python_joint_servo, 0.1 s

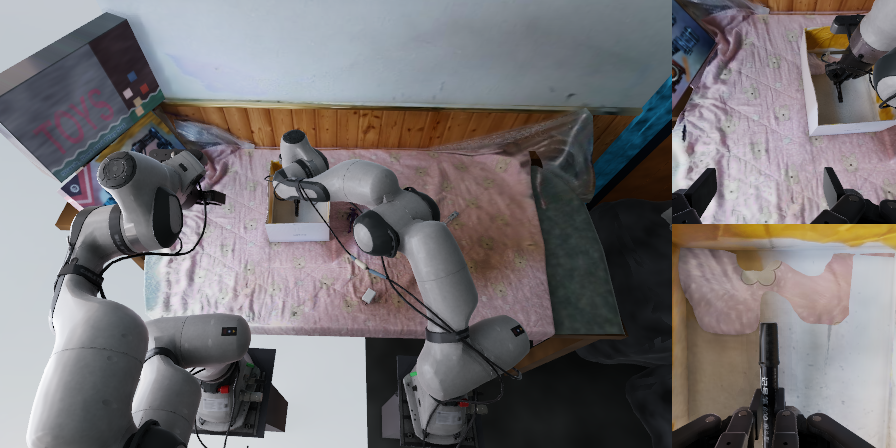R joints 28 59 14 -66 -14 128 36, 630 169 52, 7 6 -100, 10 -99 -6, 14. L joints 7 -63 5 -162 -3 127 10, 351 356 398, 47 -3 -88, 0 -100 4, 89. Camera -194 -16 1157, 55 2 -84, 5 -100 1
right.servo_j([0.491, 1.025, 0.237, -1.152, -0.237, 2.241, 0.635])
right.gripper.move(0.014)
left.servo_j([0.128, -1.092, 0.081, -2.834, -0.052, 2.216, 0.179])
left.gripper.move(0.089)

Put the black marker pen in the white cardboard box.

right.servo_j([0.501, 1.046, 0.228, -1.138, -0.244, 2.253, 0.642])
right.gripper.move(0.000)
